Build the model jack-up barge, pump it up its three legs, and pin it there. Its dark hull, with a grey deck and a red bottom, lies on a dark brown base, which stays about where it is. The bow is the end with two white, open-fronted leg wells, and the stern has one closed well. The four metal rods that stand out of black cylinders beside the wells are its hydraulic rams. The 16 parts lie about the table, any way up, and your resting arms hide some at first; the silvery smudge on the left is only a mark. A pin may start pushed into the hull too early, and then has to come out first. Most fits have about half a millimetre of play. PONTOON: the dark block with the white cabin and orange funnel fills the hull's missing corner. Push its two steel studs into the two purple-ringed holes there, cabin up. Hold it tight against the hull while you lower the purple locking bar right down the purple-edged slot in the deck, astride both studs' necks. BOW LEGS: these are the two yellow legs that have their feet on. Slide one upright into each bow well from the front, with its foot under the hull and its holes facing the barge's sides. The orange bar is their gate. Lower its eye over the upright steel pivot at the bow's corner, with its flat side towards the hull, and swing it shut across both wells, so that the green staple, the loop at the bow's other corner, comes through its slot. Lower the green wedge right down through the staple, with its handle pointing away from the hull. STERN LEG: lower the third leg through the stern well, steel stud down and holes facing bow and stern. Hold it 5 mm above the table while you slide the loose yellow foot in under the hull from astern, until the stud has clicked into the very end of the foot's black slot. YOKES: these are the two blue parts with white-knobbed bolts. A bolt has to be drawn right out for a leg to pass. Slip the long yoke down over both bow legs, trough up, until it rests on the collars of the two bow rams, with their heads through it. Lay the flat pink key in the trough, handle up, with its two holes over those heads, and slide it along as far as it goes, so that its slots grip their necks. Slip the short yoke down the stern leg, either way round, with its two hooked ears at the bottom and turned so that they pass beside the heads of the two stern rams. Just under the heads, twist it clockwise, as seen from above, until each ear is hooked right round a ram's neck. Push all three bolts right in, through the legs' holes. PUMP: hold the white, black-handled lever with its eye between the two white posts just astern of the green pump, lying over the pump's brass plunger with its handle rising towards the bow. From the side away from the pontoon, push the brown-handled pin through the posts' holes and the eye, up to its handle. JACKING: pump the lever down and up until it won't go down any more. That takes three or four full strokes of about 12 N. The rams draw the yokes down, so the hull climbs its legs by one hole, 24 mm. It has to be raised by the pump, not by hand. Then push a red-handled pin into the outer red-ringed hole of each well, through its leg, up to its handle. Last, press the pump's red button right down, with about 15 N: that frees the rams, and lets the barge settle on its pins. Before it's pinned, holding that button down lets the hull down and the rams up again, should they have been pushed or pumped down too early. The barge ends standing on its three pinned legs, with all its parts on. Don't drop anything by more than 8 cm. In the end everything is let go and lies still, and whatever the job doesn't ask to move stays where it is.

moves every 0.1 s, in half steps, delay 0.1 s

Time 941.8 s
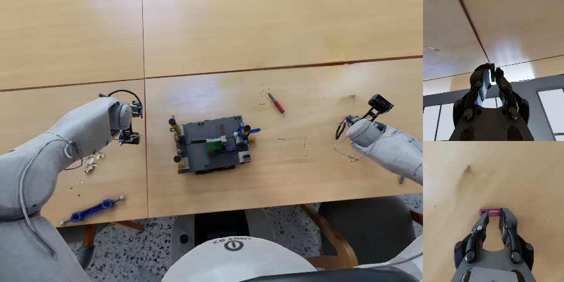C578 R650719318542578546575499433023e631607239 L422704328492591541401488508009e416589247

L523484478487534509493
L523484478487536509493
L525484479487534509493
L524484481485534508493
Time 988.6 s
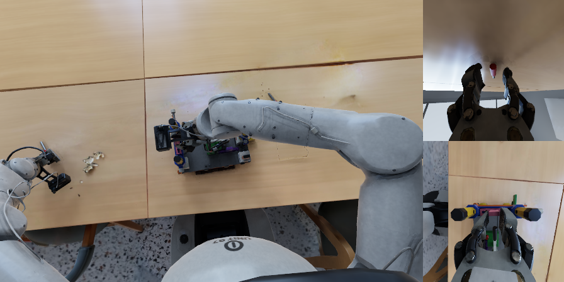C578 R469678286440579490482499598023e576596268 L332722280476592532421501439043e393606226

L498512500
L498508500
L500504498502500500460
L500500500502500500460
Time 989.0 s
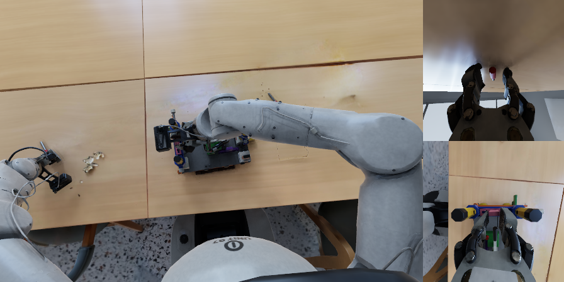C578 R469678285440579490482499598023e575596268 L332723280476592532421501439036e393608227

L498500498500500500471
L496498500500500500487
L496498500500500500487
L498500498500498500487
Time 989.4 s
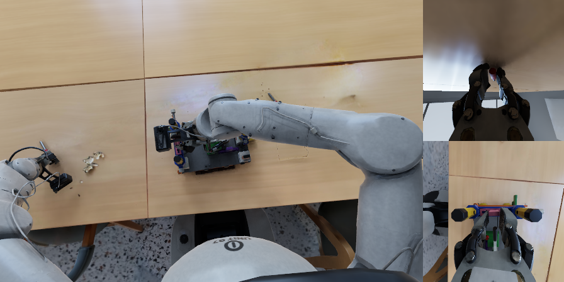C578 R469678285440579490482499598023e575596268 L332723280476592533421501439014e393608227

hold
hold
L496498498
L496498498
L496498500
L496498500
L496498500
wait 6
R500502498500500496490
R500504498
R500502502
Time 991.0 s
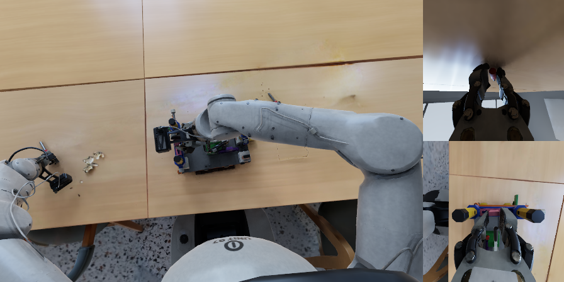C578 R469678284441580489481499598023e575596268 L332723280476592532421501438014e393608227

R502502504
R502504504
R502506504
R502508504
R504510504
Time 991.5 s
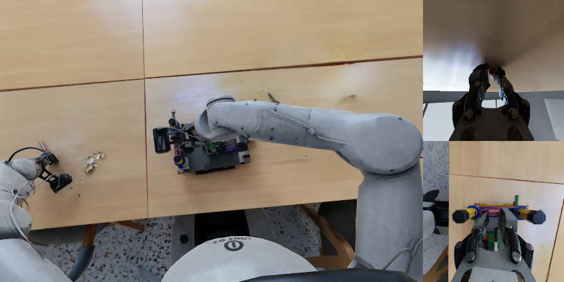C578 R468679284441580489481499598023e575596268 L332723280476592532421501438014e393608227

R504514504
R500500500500500500490
R500500500
hold
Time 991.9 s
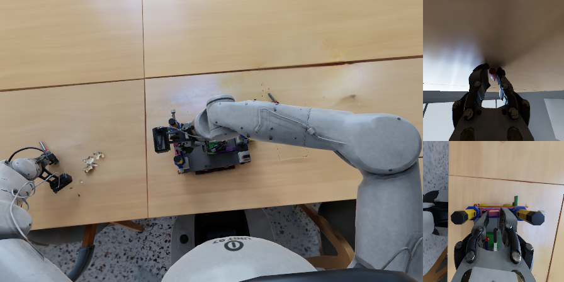C578 R468679285440579490481499598023e574596268 L332723280476592532421501438014e393608227

hold
R502500502500502500490
R502498502
R504496504502504500490
R504494504
R506494505502504500490
R503494506
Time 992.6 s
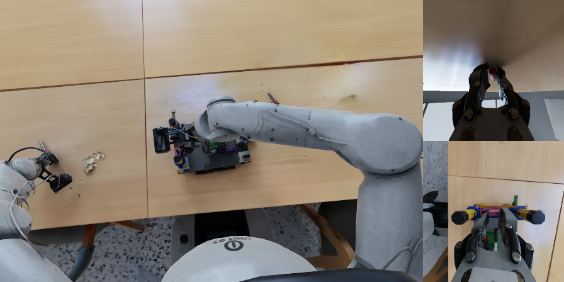C578 R468679285440579491483498599023e575596268 L332723280476592532421501438014e393608227

R504496504
R502496504
R501496506
R501496506
R501496506
R502496504
R502496504
R500498504
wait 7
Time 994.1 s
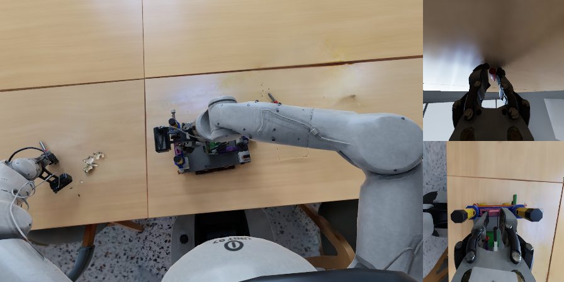C578 R469678285440579492484498599023e576595268 L332723280476592532421501438014e393608227

R502500500
R502502500
R500504498
R500506498
R500506498
R500508498
R500508498
R500510498
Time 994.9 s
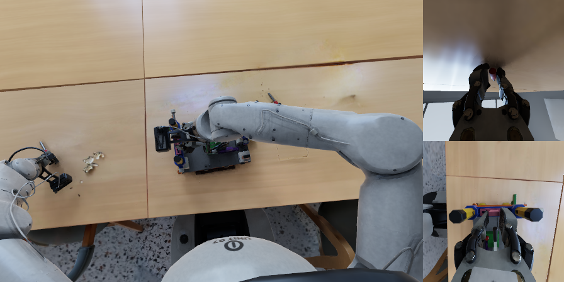C578 R469679286440579492485498599023e576596268 L332723280476592532421501438014e393608227

R500512498
R500500500
hold
hold
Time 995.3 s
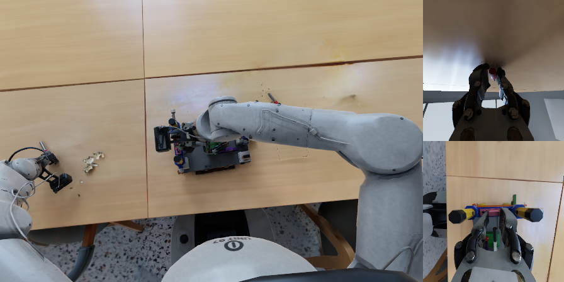C578 R469679286439579492484498599023e576596268 L332723280476592532421501438014e393608227

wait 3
R500502498
hold
R500504498
hold
R500504498
R502504498
R502504498
R502504498502500502490
R502506498
R500500500
hold
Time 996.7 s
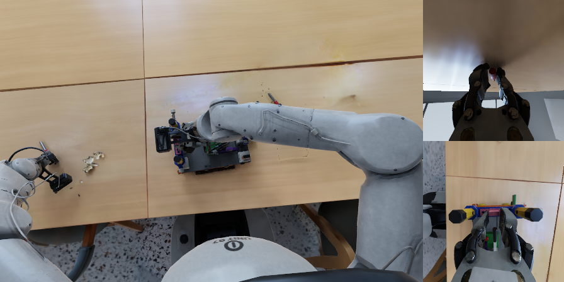C578 R469679286439579493484497599023e576596268 L332723280476592532421501438014e393608227

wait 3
R500500500
R500498500
R498498500
R498498498
hold
hold
R500498498
R500498496
hold
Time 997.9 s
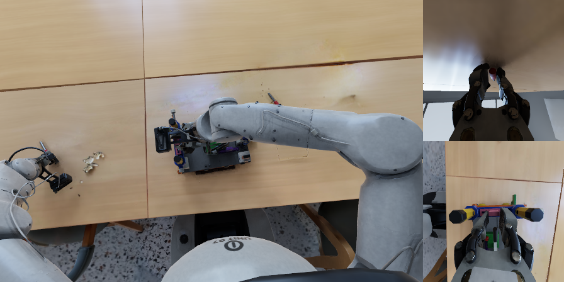C578 R469679285439579493484497599023e576596268 L332723280476592532421501438014e393608227

hold
R500498498
hold
hold
hold
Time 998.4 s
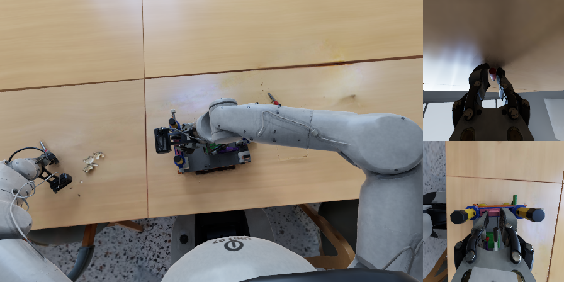C578 R469679285439579493484497599023e576596268 L332723280476592532421501438014e393608227

hold
hold
hold
hold
hold
R500500500
R502500500
R502502500
hold
hold
hold
R500502502
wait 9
R500500502
R500502502
R500504500
R500504498
R500506500
R500508500
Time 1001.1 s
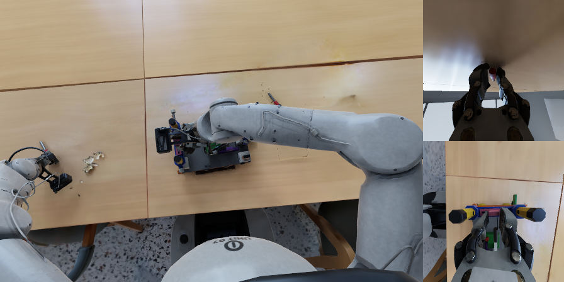C578 R469679285439579493484497599023e576596268 L332723280476592532421501438014e393608227

R500510500
R500500500
R500500500
hold
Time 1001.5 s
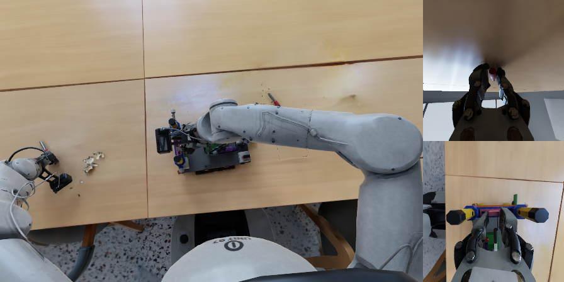C578 R469681285439579493484497599023e576597268 L332723280476592532421501438014e393608227

hold
hold
R500502500
R500504500
R500506500
R500506500
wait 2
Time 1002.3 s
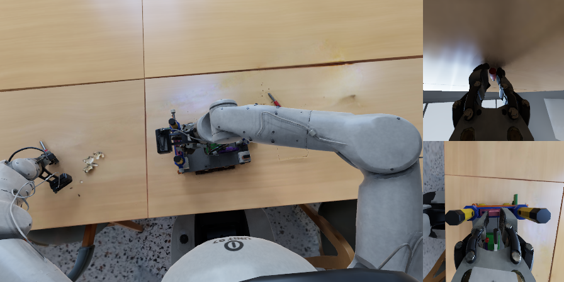C578 R469681285439579493484497599023e576597268 L332723280476592532421501438014e393608227

R500502502
R500502504
R499500506
R499500506
R499500508
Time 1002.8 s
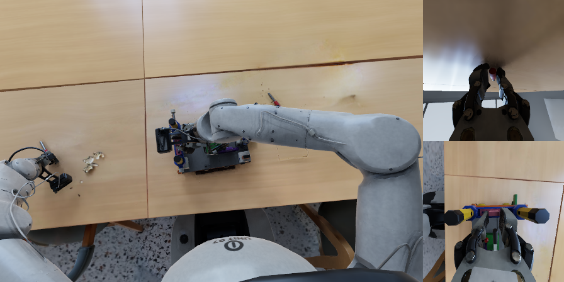C578 R469681286439579493484497599023e576597268 L332723280476592532421501438014e393608227

R499500508
R499500510
R500500500
R500500500500500500490
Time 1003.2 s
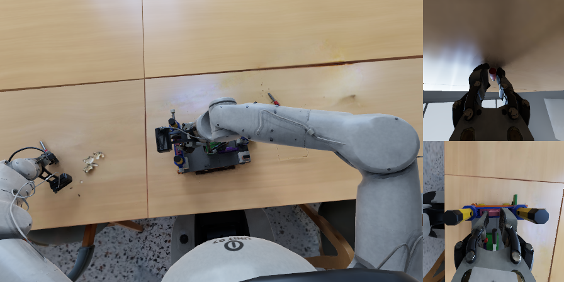C578 R468681286439579492484497599023e575597268 L332723280476592532421501438014e393608227

hold
hold
hold
hold
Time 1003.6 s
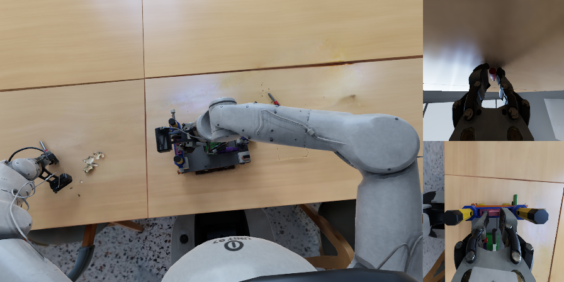C578 R469681286439579492483497599023e575597268 L332723280476592532421501438014e393608227

hold
R502498500500502500490
hold
R502498502
R502500504
R500500504
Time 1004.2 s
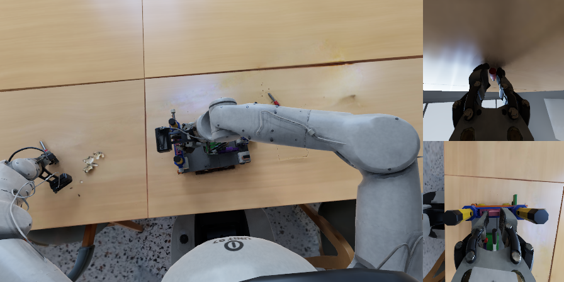C578 R469681286439579492484497599023e575597268 L332723280476592532421501438014e393608227

R499500506
R499500508
R499500510
R500500514
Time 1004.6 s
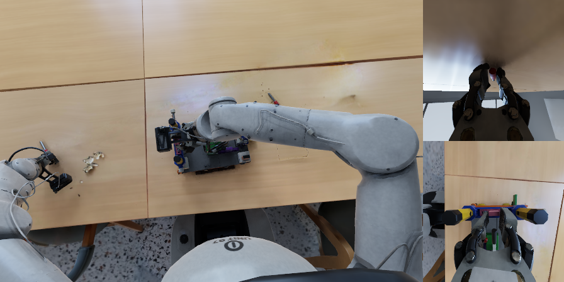C578 R468681286439579491483498599023e575598268 L332723280476592532421501438014e393608227

R500500500500500500490
hold
hold
hold
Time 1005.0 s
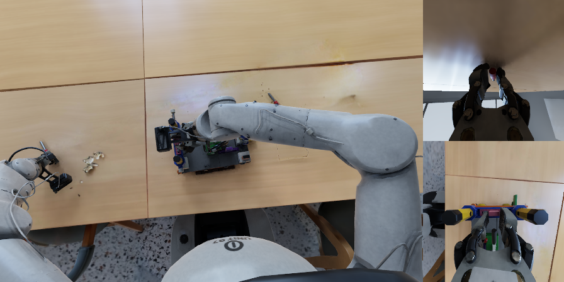C578 R468681286439579491483498599023e575598268 L332723280476592532421501438014e393608227

hold
R500496502
R500494502
R500494500500500500514
R500496500500500502505
R500496500
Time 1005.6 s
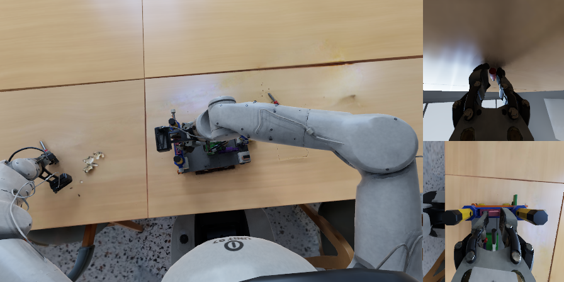C578 R468681286439579491483498598027e575598268 L332723280476592532421501438014e393608227

hold
hold
hold
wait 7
R500500504
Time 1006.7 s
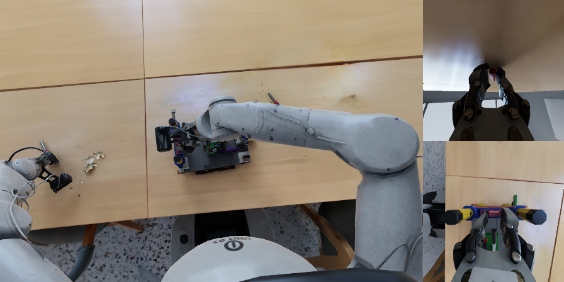C578 R468681286438578491483498598028e575598268 L332723280476592532421501438014e393608227

R497500506
R497500508
R497500506
R497502506
R497502506
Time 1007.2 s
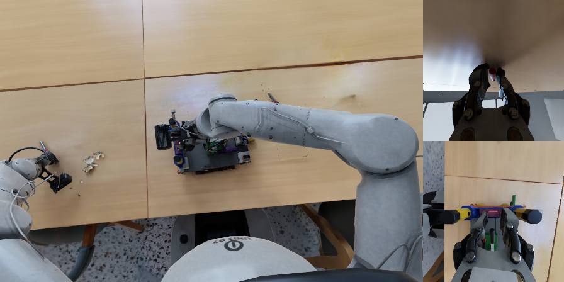C578 R468680287438578491483497598028e575598268 L332723280476592532421501438014e393608227

R498502504
R499502506
R499502508
R499502510
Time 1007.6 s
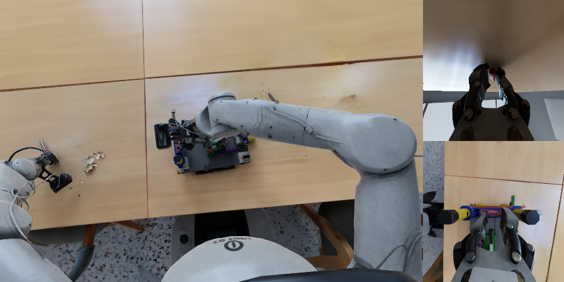C578 R468680288438578491482498598028e574598268 L332723280476592532421501438014e393608227

R499502508
R500500500500500500500
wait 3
R514462502 L506468497500496500490
R528422501 L513434495500492500490
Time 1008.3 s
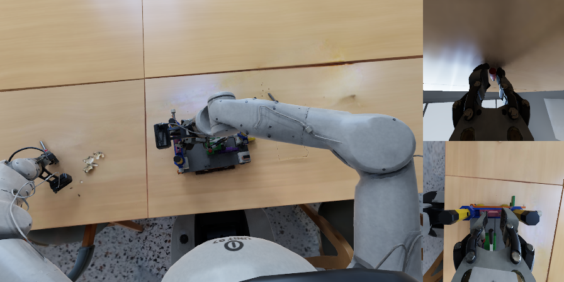C578 R468679288439578490482498598028e575597268 L332723280476592532422501438014e393606226

R529424527504502504500 L527442497502478500490
R529450548505502509500 L539472494502466500490
R527486563503504508472e528522501 L545494491500468498490
R522504575505506509472e518536502 L539498492502472498490
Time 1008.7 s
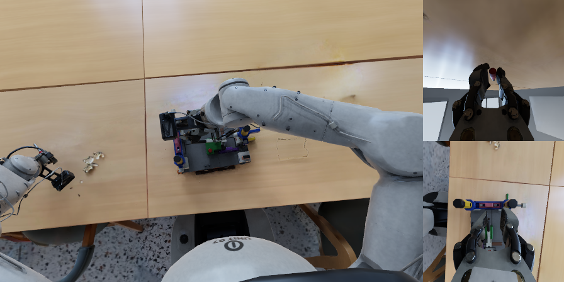C578 R474667294436576492482496598022e581593267 L337714277469591527434500425014e391594224

R517516566503506508484 L535500494502476498490
R509518563503506510500 L537500492500474498490
R502520571503508512500 L539498490500470498490
R500520556503506508500 L535498494502476498490e493496487
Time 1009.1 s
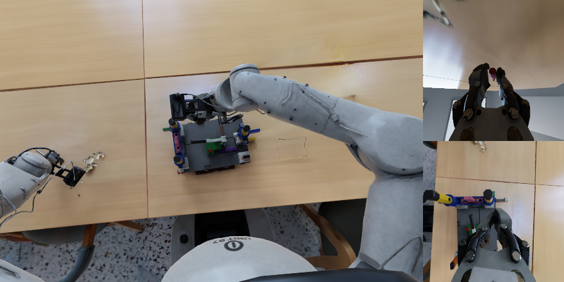C578 R476669308430571497487491599000e583599267 L343714274465591520451500413014e391591224

R483524548505510511500 L533498494502476498490e491498487
R466528551508514517500 L537500492500472498490
R471530539507512513500 L535500496500478498490
R464532532507512513500 L533500496500478500490
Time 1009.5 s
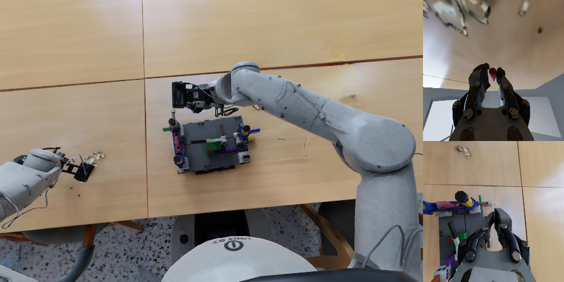C578 R472673319424564506496485599000e579606268 L349714272462591514468501405014e390590222

R450530537508514515500e464556496 L533498492500474500490
R452536531507514513500e460558494 L535500492500478498490
R467552510503510510500 L535502490500474498490
R482568496501504506500 L538502486500468500490
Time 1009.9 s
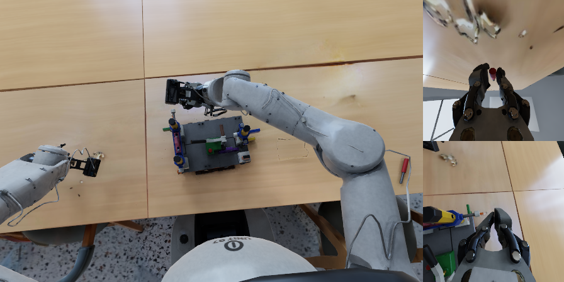C578 R464678327419556518507479597000e572615267 L356714270460591507486501401014e390590222

R491564491 L533502492500478500490
R497536494 L537502492500478500490e498510500
R498510496 L542500487500468500490e500512502
L550502483500462498490
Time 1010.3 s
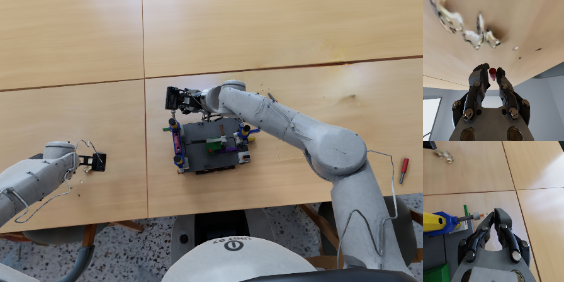C578 R462687326418554519508479597000e569620266 L362713267459591498507502400014e391592223

L548500485500462498490
L549500489500464498490
L547500489500464500490
L548502487500464500490
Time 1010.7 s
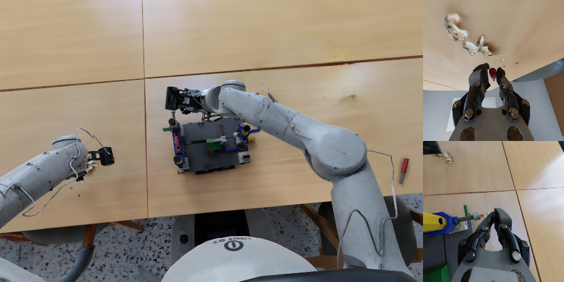C578 R462687326418554519508479597000e569620266 L372713263462592487536501407014e392593225

L548502487500464500490
L548500487500464500490
L548500487500464500490e502516504
L548500487500464500490e500518500
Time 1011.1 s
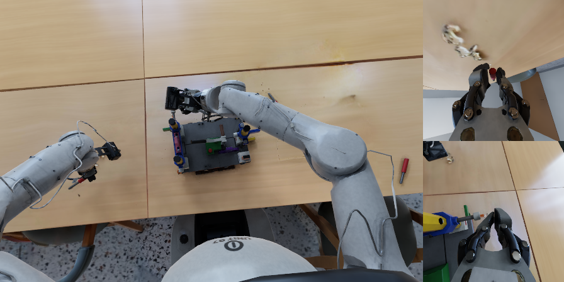C578 R462687326418554519508479597000e569620266 L382713260467591477560502420014e393594227

L548502485500462500490
L533518490500474500490
L519530494500488500490
L513530495498492500490
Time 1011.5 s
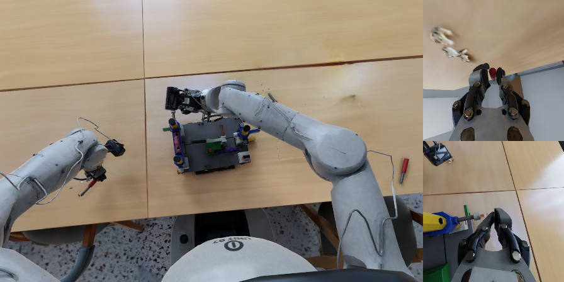C578 R462687326418554519508479597000e569620266 L390715258473591470576502435014e394597228

L510524497498494500490
L508520499500496500490
L504518498
L504514500
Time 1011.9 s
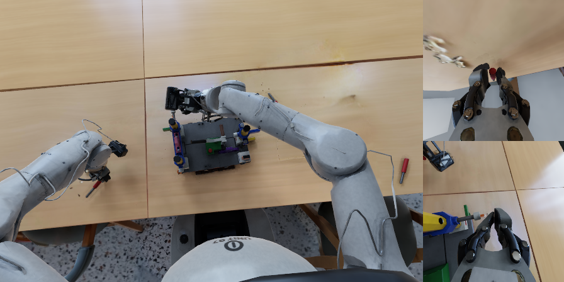C578 R462687326418554519508479597000e569620266 L391719257474591469579501438014e396600230

L504512502
L504512502
L502514500
L502514500
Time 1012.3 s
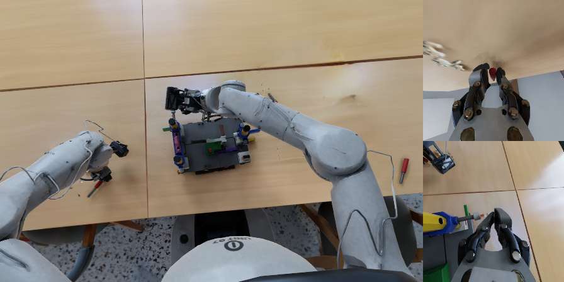C578 R462687326418554519508479597000e569620266 L391722257474591469579501439014e396602231

L502508500
L504504500e496506496
L504502500
hold
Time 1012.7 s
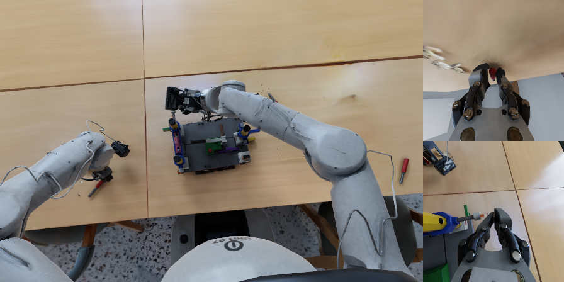C578 R462687326418554519508479597000e569620266 L391723258474591469579501438014e397603232

hold
hold
R501502494500502500500
R503502490
R503500488
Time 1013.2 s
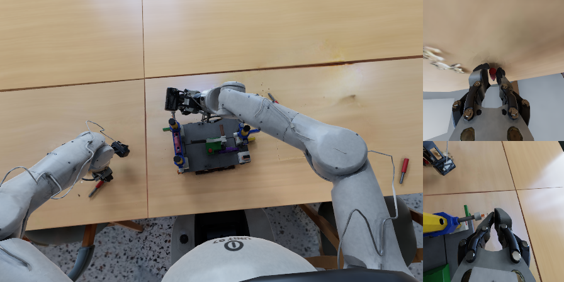C578 R462687325418554519509479597000e570620266 L391723257474591469579501438014e396603231

R503500490
R503498488
R503496490
R503496492
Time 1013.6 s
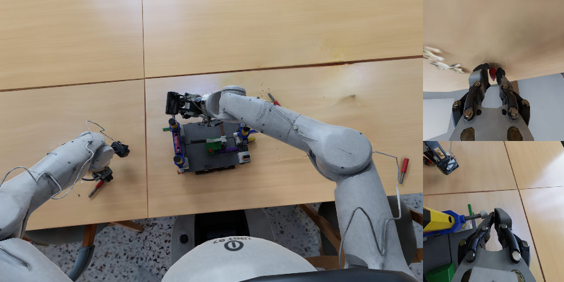C578 R463688322418554519509479597000e572620266 L391723257474591469579501438014e396603231

R503496490
R501498488
R501498488
R502498486
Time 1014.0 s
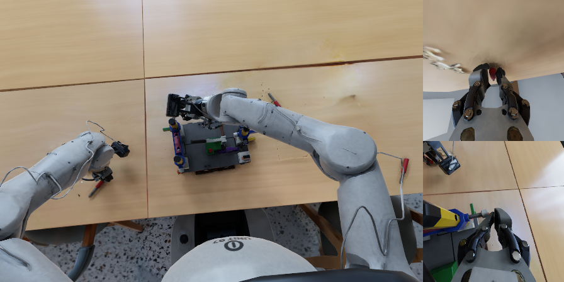C578 R463688320418554520509479597000e574620266 L391723257474591469579501438014e396603231

R502496486
R501496488
R501498488
R502498486
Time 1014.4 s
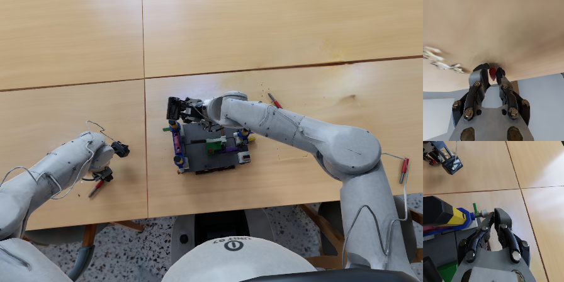C578 R463688318418554520509479597000e576619266 L392723257474591469579501438014e396603231

R502498486
R501498488
R501498488
R501498492
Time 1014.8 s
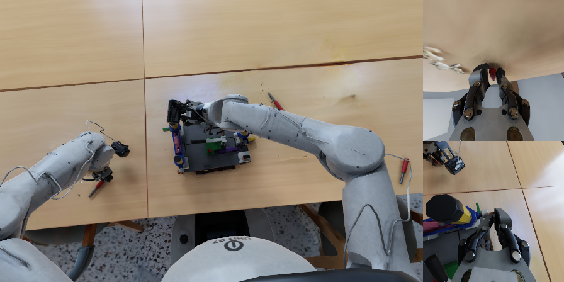C578 R464688315418554520510479597000e578619266 L391723257474591469579501438014e396603231

R500496496
hold
hold
hold
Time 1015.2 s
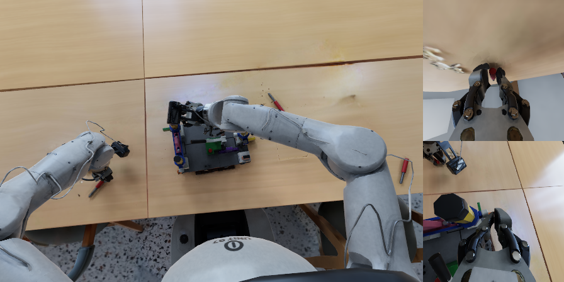C578 R464687314418554519509479597000e578619266 L391723257474591469579501438014e396603231

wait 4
R500500500
R500500498
R500500496
R501502494
R500502496
hold
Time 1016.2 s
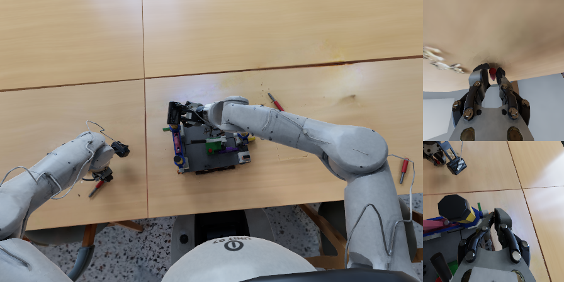C578 R464687314418554520509479597000e579619266 L392723257474591469579501438014e396603231

hold
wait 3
R512482517 L500500500500500500523
R524464539498500498500 L500500500500500500523
R521468543 L500500500500500500519
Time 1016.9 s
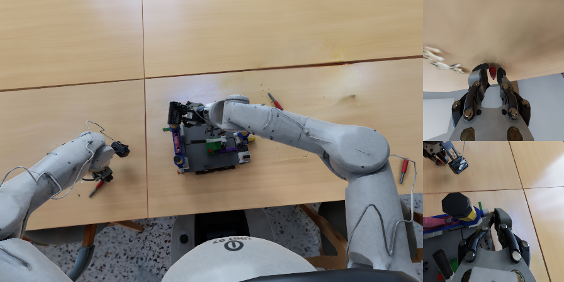C578 R465686314418555518507480598000e580618267 L391723257474591469579501438025e396603231

R530474505497498490500
R541484460491490477500
R527482473494492483500
R522484468496494485538 L504494504511500491500
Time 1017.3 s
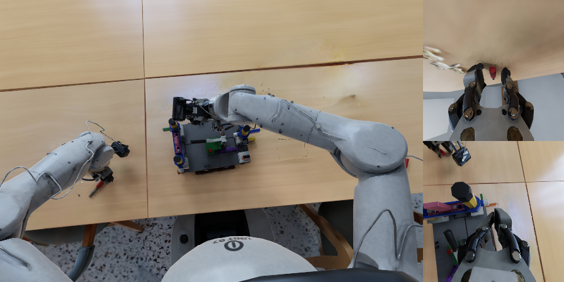C578 R472682313424564512502483599000e583612267 L391723257474591469579501438036e396603230

R530492449493492477538e520480498 L509486509522500482500
R520490462494492483529e516488498 L507486509518498486500
R514484461494492485510 L507488507518500484500
R522486448490490479500 L507488509525502479500
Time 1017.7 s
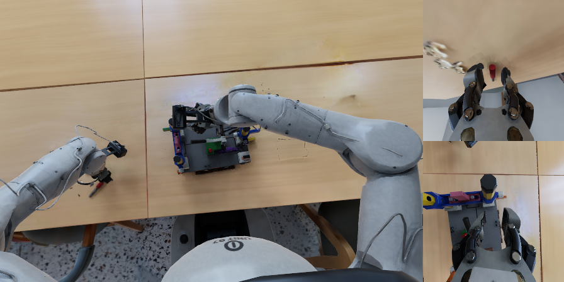C578 R477682304433574505494488599036e586608267 L393722258483596479579501439036e391600224

R512486461494492485500 L502490502518500486500
R518488468496494485500 L502492500515500488500
R525492460494494481500 L506494505518500484500
R521490460496492483500 L502494500516498486500
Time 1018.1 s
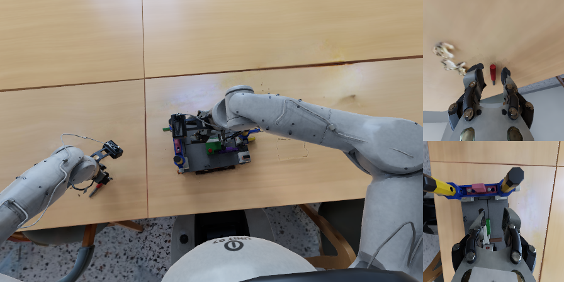C578 R482680295444583497487495599037e586604267 L393720260494600493579501438036e386598214

R512492481497496492500e504498498 L502496500509500491500
R505506491498498496500e502512500 L502496500509500493500
R503518494 L502496502511500491500
R503524492498500498500 L500496500509500491500
